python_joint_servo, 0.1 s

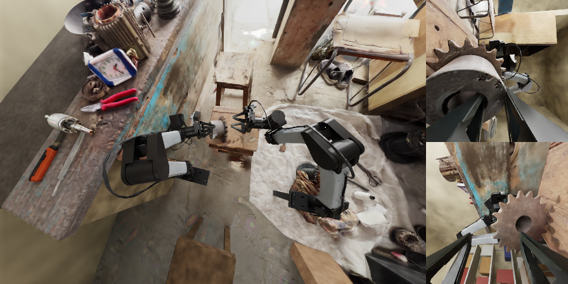R joints 40 135 65 78 -59 102, 299 123 129, -15 99 8, -10 7 -99, 81. L joints 21 84 21 6 84 -30, 250 227 121, 40 -91 -8, -1 -9 100, 33. Camera 19 104 683, 26 17 -95, 23 -97 -11
right.servo_j([0.693, 2.354, 1.138, 1.366, -1.021, 1.788])
right.gripper.move(0.081)
left.servo_j([0.366, 1.462, 0.358, 0.106, 1.475, -0.530])
left.gripper.move(0.033)

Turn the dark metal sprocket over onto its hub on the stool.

right.servo_j([0.707, 2.408, 1.182, 1.459, -0.994, 1.838])
right.gripper.move(0.080)
left.servo_j([0.409, 1.491, 0.342, 0.121, 1.477, -0.551])
left.gripper.move(0.000)
